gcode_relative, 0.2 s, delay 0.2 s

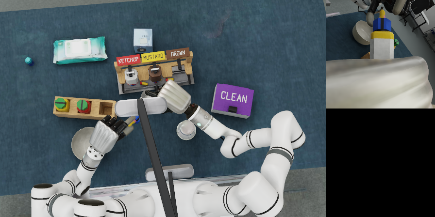R 341 44 233, -11 88 -46, 62 42 66, 44, tips -19 92 124, -34 134 145, -32 81 87, -42 81 67, -56 83 54. L 272 108 262, 38 -88 -29, 27 -20 94, 62, tips -2 85 131, 12 142 147, 18 80 84, 35 78 77, 50 82 63. Camera 63 27 1569, 18 -2 -98, -11 -99 0

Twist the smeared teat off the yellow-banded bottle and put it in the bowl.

T1 G91 G1 X0.0 Y0.0 Z0.0 A0.0 B0.0 C0.0 S0.0
T2 G91 G1 X3.5 Y-3.4 Z-1.9 A0.0 B0.0 C0.0 S60.1
